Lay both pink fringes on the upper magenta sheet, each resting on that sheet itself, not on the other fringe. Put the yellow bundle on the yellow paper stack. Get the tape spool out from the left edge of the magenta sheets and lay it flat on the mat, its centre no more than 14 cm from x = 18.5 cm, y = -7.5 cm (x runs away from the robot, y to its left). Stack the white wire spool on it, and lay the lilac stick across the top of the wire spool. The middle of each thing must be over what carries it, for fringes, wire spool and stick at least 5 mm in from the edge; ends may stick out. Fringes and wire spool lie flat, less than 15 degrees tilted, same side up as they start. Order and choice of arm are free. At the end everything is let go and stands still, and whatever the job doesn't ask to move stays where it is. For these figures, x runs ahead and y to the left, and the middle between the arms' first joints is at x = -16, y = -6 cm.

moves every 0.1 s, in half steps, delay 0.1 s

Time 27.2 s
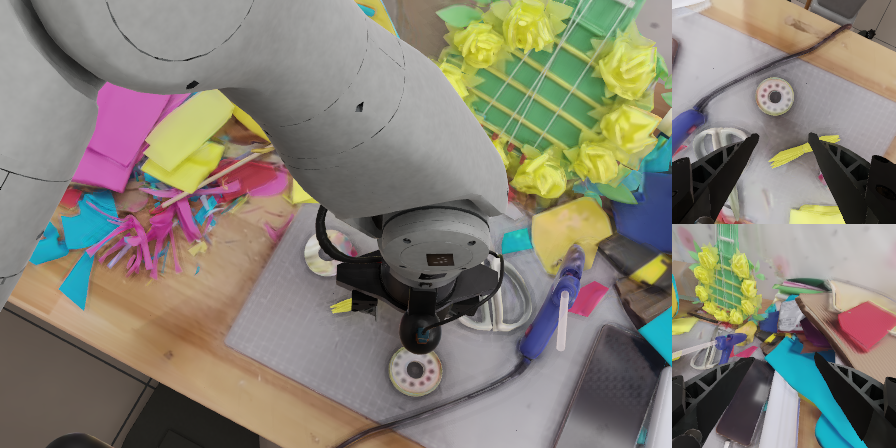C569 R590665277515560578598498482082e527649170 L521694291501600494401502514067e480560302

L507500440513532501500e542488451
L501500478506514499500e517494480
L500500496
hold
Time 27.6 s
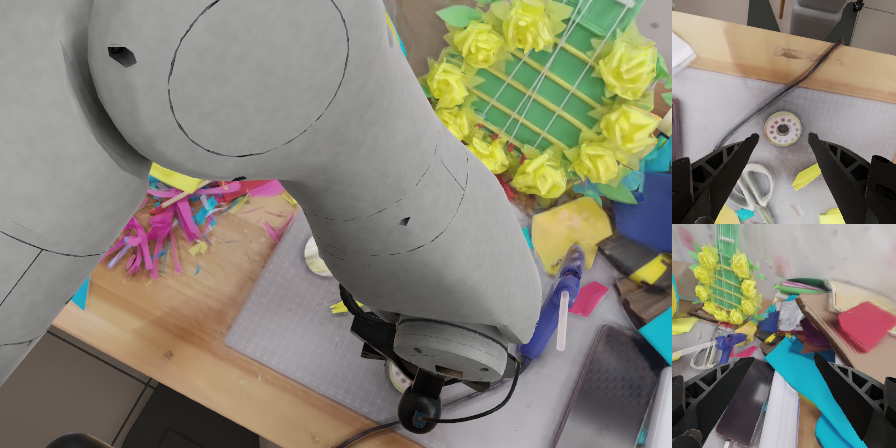C569 R590665277515560578598498482082e527649170 L522694284500600500404500528067e487558294

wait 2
L498514505
L497528508
L497524503e492532527
L497522499e487534532
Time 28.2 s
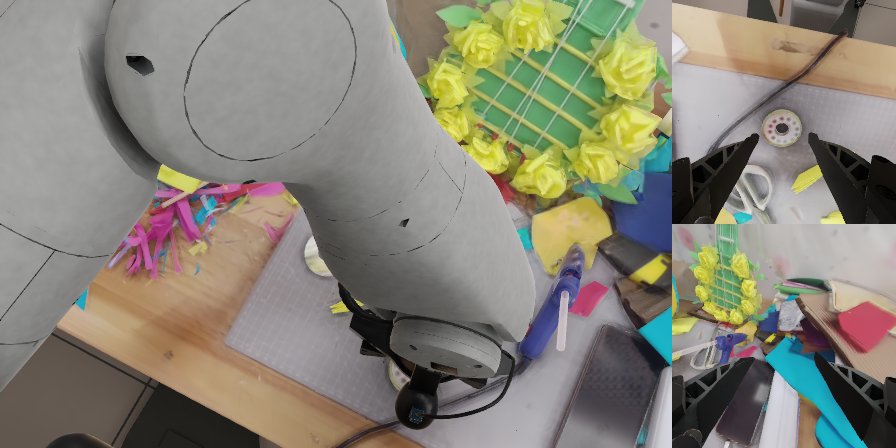C569 R590665277515560578598498482082e527649170 L521698285500600501404500529067e487561296

L500522496
L500522496
L500518500
L499510498e495518513
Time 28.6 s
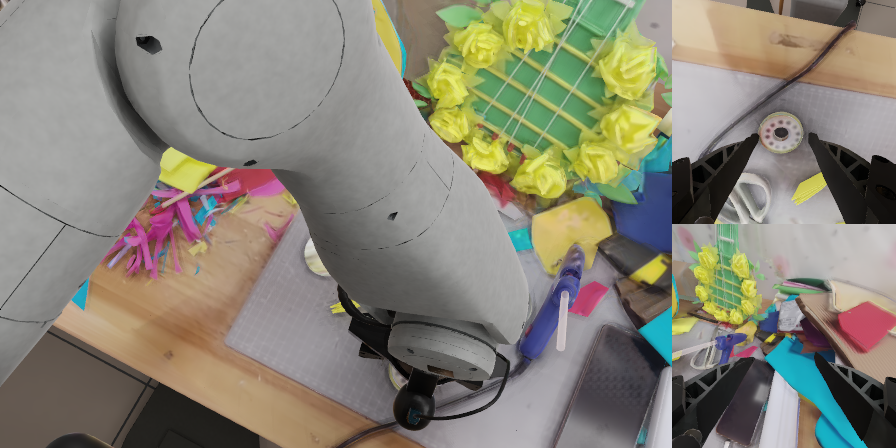C569 R590665277515560578598498482082e527649170 L521701285500600500404500528067e486565299

L499508498e491518515
L501510497
L501508497
L500506500
